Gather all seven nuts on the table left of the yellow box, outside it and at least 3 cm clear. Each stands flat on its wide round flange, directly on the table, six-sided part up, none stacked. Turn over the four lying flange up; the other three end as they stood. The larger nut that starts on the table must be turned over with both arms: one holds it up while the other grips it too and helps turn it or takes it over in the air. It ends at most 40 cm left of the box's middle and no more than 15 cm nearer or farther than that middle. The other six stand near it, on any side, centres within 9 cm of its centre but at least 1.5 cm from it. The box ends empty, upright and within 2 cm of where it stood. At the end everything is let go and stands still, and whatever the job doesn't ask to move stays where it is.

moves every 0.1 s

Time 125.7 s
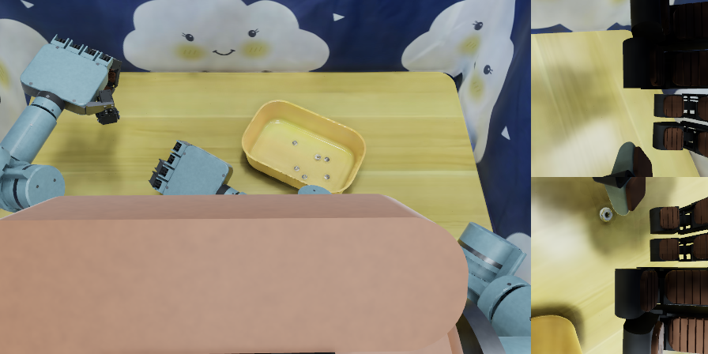C564 R460701340510595530560518422019e567659280 L425669372484599502490496599018e403577315

R502502498
R502502499
R502504499
R502505498
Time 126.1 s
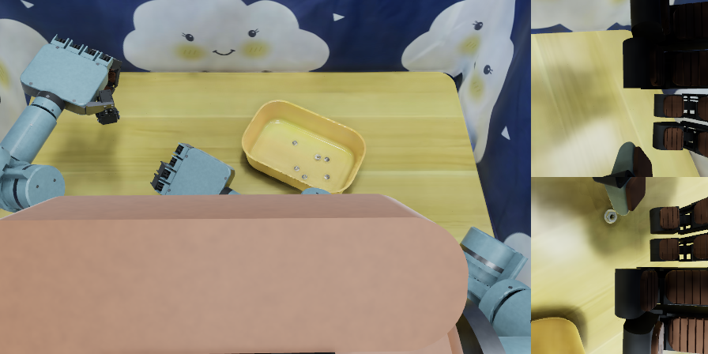C564 R461701340510595530560519422019e568660278 L425669372484599502490496599018e403577315

R502504498
R502503499
R502503499501500499500
R502503499
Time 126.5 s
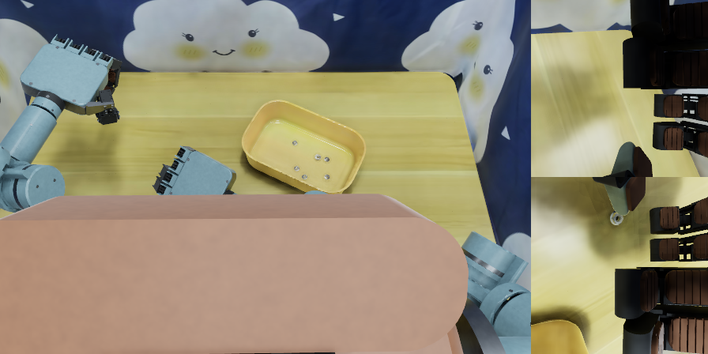C564 R461703339510595531560519422020e568661277 L425669372484599502490496599018e403577315

R501503499
R501502499
R501502499
R501502499
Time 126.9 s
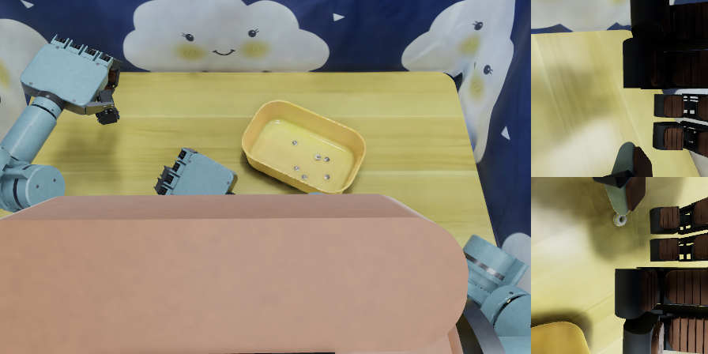C564 R462704339510594531560519422020e568661276 L425669372484599502490496599018e403577315

R501502499
R501502499
R501502500
R501502500
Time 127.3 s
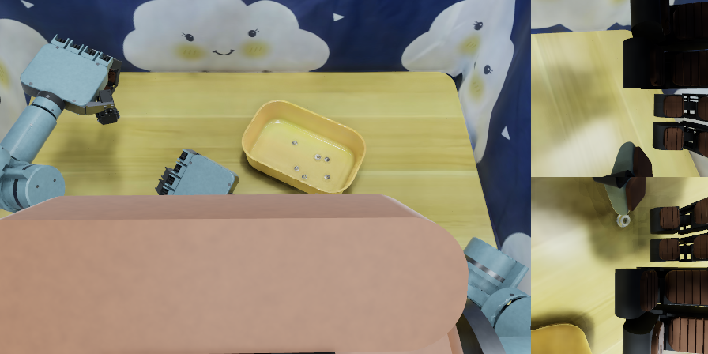C564 R462705339510594531560519422020e568661275 L425669372484599502490496599018e403577315

R501502499
R501502499
R502502499
R501502499
